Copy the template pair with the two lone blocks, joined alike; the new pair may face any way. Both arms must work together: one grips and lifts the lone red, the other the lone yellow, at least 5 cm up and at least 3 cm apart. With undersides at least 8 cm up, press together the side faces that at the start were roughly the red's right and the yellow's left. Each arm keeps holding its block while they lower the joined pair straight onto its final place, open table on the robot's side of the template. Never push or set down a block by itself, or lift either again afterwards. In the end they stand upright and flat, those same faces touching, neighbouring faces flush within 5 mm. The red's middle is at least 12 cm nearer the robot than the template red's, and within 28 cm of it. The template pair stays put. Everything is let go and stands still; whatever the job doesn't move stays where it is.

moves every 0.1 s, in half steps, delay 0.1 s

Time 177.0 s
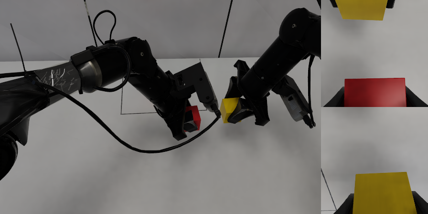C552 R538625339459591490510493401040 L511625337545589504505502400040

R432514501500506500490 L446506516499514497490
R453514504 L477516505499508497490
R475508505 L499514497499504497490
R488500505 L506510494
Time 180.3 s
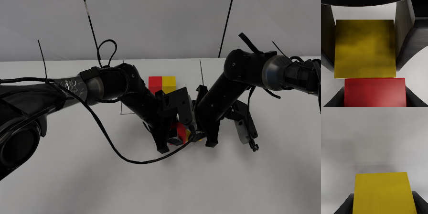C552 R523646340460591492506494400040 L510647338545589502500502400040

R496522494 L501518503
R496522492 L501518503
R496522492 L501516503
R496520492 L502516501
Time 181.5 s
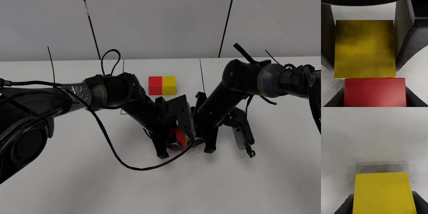C552 R523652340459591492506494400040 L510653338545589502500502400040

R497500497 L501496503
L502496501
hold
L502496501
L502496501
L502496501
R500502494 L501498504
R501504492 L500500506
R500510494 L500506506
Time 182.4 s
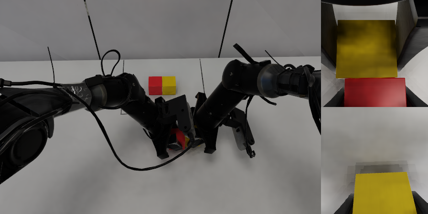C552 R523653339459591491506493400040 L510653338545589502501502400040

R501512498 L500510506
R499508502 L501510504
R501510503 L503510505
R501512503 L501512504
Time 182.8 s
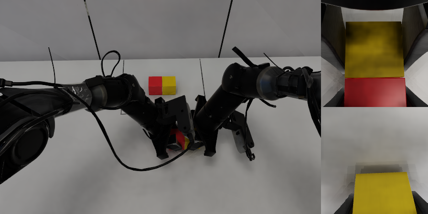C552 R523654339459591492506494400040 L510654339545589502500502400040

R502510501 L501510504
R504506501 L499506504
R504504501 L499504502
R504504501
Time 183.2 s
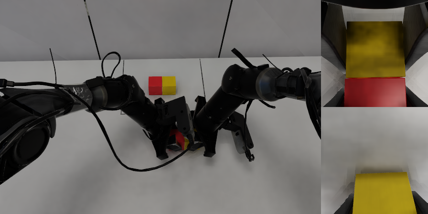C552 R523655339459591492506494400040 L509654339545589502500502400040

R504504501
R504504501
R504504501
R504504501
R504504501
R502504501
R503502499
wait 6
R503502499500500500519 L500502500500500500520
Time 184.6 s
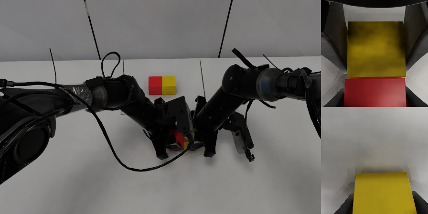C552 R523655339459591492506494400040 L509655339545589502501502400040

R502502501500500500519 L500502500500500500520
R502500501500500500514 L500500500500500500514
R498496506 L498496499
R498496506 L496494499
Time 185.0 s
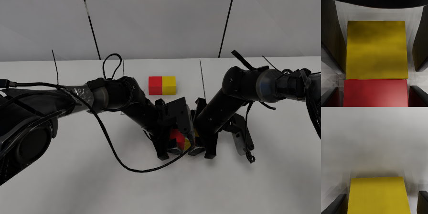C552 R523656338459591491507493400057 L510656339545589502501502400058

R500496506 L498494499
R500496506 L497496501
R504480506501502503511 L489480501500500500511
R509462505501500503511 L483464501500500500511
R518430504502500501513 L468434500500500500514
R528402503502500501508 L456414494499500502509
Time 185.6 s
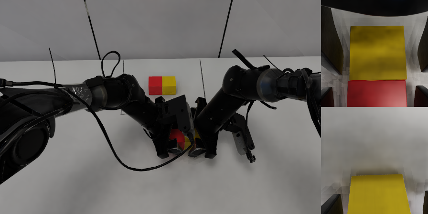C552 R523653338458590491507493400071 L509651340546589504500504400072

R532398504502500501509 L450416492497500503509
R534406505500500500505 L453426489497500503505
R525440502 L466458489
R517466499 L478482491
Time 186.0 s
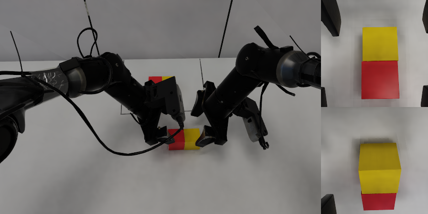C552 R527639339457590492507494400079 L503637341546588505501505400080

R509484499 L489498490
R507488498 L490504491495498503500
R508488501 L490504491
R506488502 L492502493
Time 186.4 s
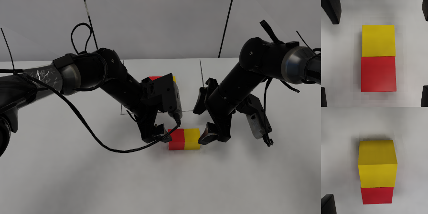C552 R528638339458590491507493400079 L502637340546589504501504400080

R504492501 L497500497
R502496501
hold
hold
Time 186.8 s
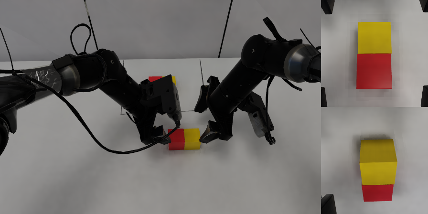C552 R528637339458590492507494400079 L502637339545589503501503400080

hold
hold
hold
hold
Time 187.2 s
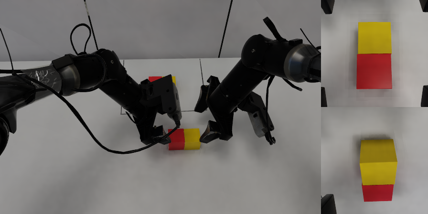C552 R528637339458590492507494400079 L502637339545589503501503400080

hold
hold
hold
hold
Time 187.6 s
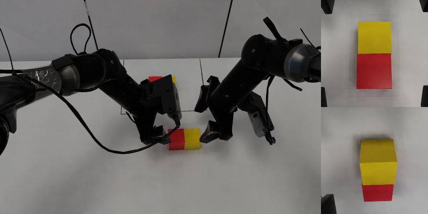C552 R528637339458590492507494400079 L502637339545589503501503400080

hold
hold
hold
hold
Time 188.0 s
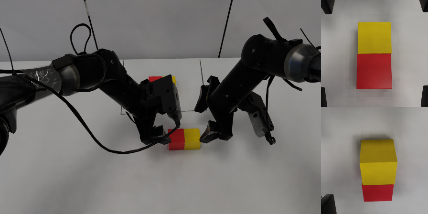C552 R528637339458590492507494400079 L502637339545589503501503400080

done
